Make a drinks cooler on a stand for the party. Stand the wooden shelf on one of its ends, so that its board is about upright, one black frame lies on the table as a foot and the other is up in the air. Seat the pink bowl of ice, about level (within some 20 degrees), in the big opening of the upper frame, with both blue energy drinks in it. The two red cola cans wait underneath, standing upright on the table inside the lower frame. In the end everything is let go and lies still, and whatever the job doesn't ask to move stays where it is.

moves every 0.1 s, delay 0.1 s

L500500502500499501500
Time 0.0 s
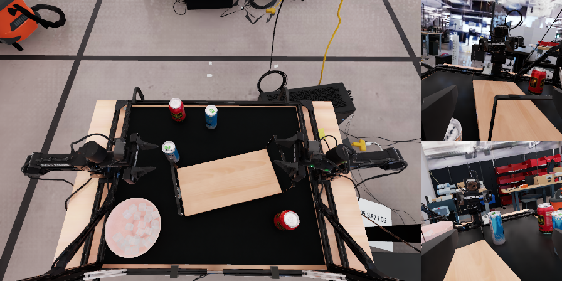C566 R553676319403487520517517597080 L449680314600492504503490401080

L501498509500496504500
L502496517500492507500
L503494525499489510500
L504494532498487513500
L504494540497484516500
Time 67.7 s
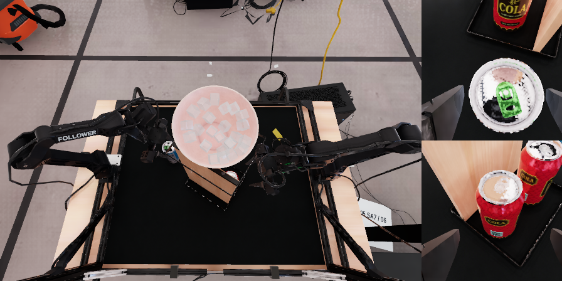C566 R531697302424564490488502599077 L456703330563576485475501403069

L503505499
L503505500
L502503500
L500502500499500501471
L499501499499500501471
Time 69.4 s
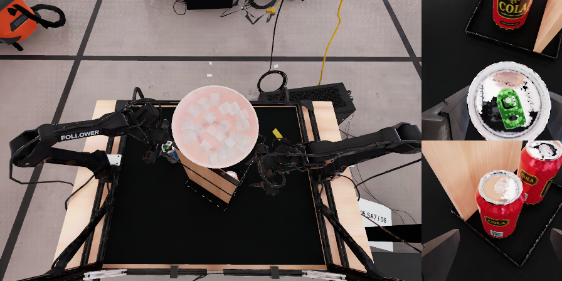C566 R531697302424564490488502599077 L457703330562577484475500403053

L492460505503496493490
L488454505504494490490
L486449505504493487490
L487447503505493486490
L488446501506494485490
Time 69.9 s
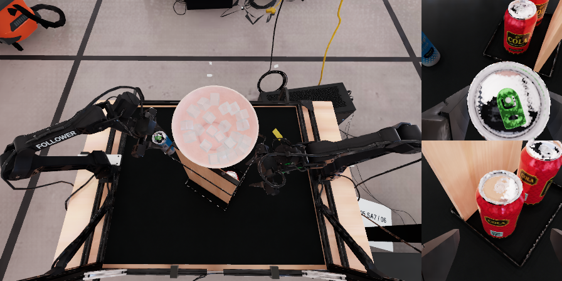C566 R531697302424564490488502599077 L452682332573568494485509402053

L489446498506496485490
L489446498505496486490
L491445495505498486490
L492446494505498486490
L493446492505500486490
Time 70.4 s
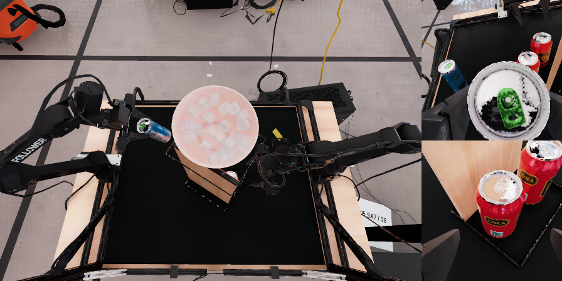C566 R531697302424564490488502599077 L447653331589546506496521402053

L493446492505500487490
L494446490505501487490
L495446489505502487490
L496447489504503487490
L496446488504504487490
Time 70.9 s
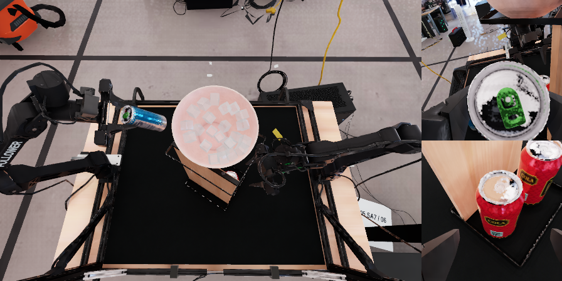C566 R531697302424564490488502599077 L445629326596526507499529404053

L497446487504505488490
L498447486503505488490
L501447486502506489490
L502447485501507489490
L505448485500509489490
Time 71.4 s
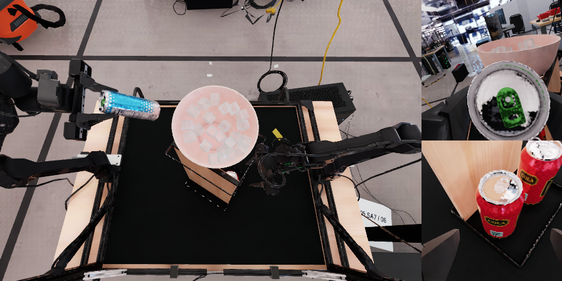C566 R531697302424564490488502599077 L443602319600505499497534406053

L508448484500511490490
L515452485499512492490
L520456486497513493490
L526469490495512497490
L530479493494511500490
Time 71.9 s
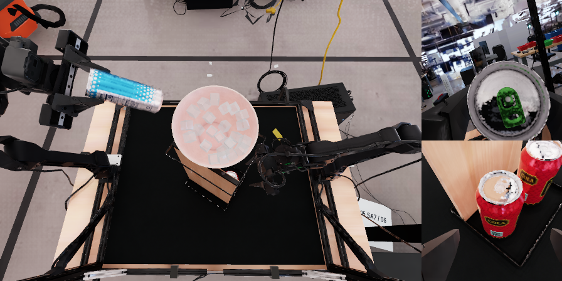C566 R531697302424564490488502599077 L451579313598491480483532407053

L522489495496508501490
L524497499495506502490
L529502500494506504490
L527503500495506504490
L527509504495504506490
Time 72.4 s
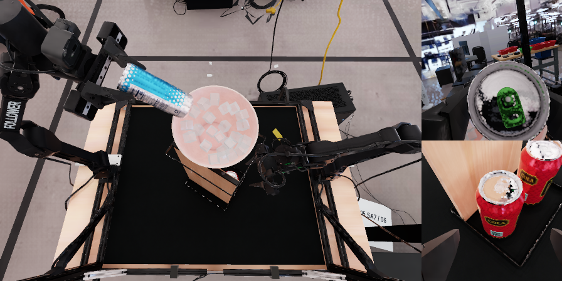C566 R531697302424564490488502599077 L468578313595495468469520407053

L527513506494503507490
L527514506494503506490
L526519508494502507490
L524521509495500507490
L521520509496500506490
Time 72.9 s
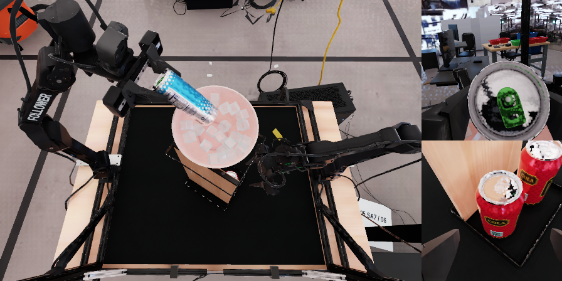C566 R531697302424564490488502599077 L483587316593504464464505407053

L518524505497500504490
L517527501498500502490
L513523498
L509517497
L503508498
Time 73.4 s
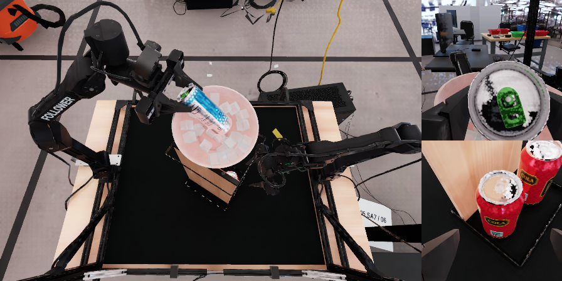C566 R531697302424564490488502599077 L491600317593508464464500407053

hold
L499498499500500500514
L499499500500500500506
L499499500500500500516
L501502500500500501510
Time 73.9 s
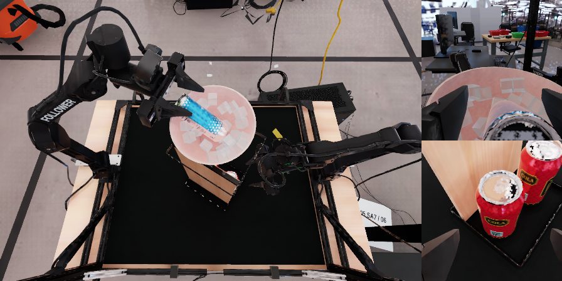C566 R531697302424564490488502599077 L491600317593507464464501407064

L501502500500500500508
L501502500
hold
hold
hold
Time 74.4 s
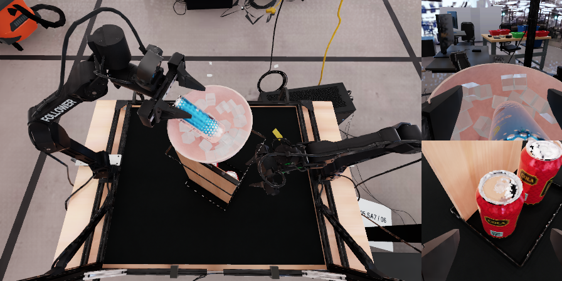C566 R531697302424564490488502599077 L491600317593507464464500407071

L492496503
L484492507
L474486510500500500508
L470484510500500500508
L471482515502497498505
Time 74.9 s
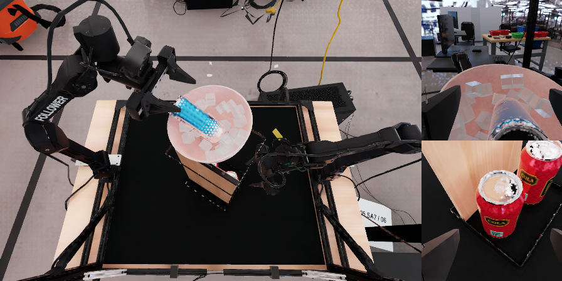C566 R531697302424564490488502599077 L482595321593507464464499407078

L475481518504495495500
L477479521505492491500
L479479521506491490500
L480481519507490490500
L481482517507491491500
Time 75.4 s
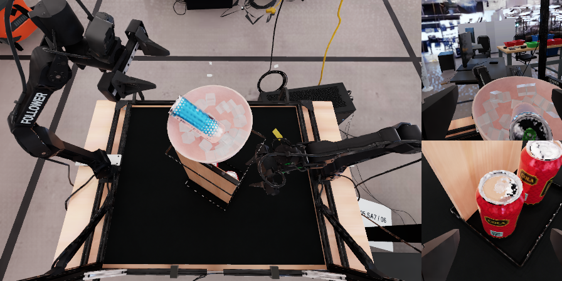C566 R531697302424564490488502599077 L472586330597498475476511404079

L489489510504494495500
L496496504
hold
hold
hold
